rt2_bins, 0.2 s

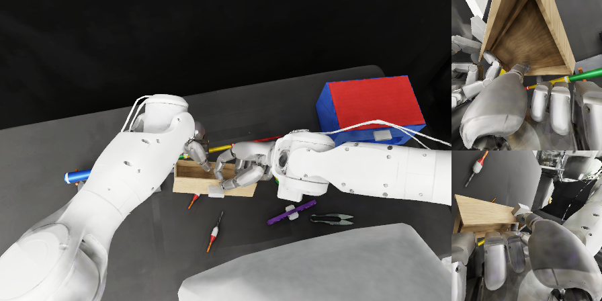R 415 22 168, -31 74 -59, -86 6 51, 2, tips -35 -90 191, -34 -97 190, -19 -77 100, 0 -79 94, 19 -84 81. L 487 43 106, -53 -12 -84, 84 4 -54, 26, tips -43 81 196, -40 112 196, -17 76 101, 2 78 95, 22 81 85. Camera 191 52 875, 38 -8 -92, -20 -98 0

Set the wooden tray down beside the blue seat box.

0 128 128 128 128 128 128 255 128 128 128 128 128 128 128 128 128 128 128 128 128 128 128 137 131 144 128 127 128 178 128 128 128 128 128 128 128 128 128 128 128 128 128 128 128
